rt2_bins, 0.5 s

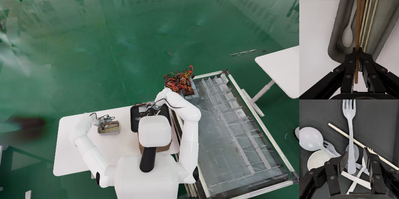R 493 -16 365, 15 26 -95, 98 7 17, 28. L 503 421 127, 23 2 -97, -90 -37 -22, 5. Camera -107 -27 1581, 52 0 -85, -3 -100 -2

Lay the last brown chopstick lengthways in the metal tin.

0 128 127 128 127 127 130 181 128 131 113 136 124 117 255
